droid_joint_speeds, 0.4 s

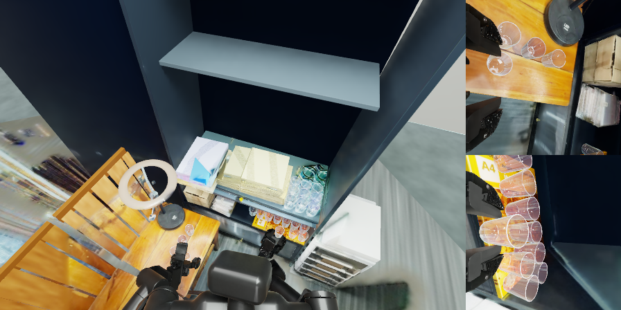R joints -11 -16 51 -67 -39 -26 -68, 460 -243 63, 76 -55 -35, -58 -81 1, 44. L joints 32 44 -2 -135 59 47 33, 305 247 120, 57 -8 -82, -14 -99 -1, 68. Camera -48 33 1397, 63 0 -78, 2 -100 2

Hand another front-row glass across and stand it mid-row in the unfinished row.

[0.09, -0.18, 0.29, -0.48, 0.14, 0.24, 0.10, 0.60, -0.95, -0.01, -0.56, 0.01, 0.14, 0.63, -0.09, 0.17]
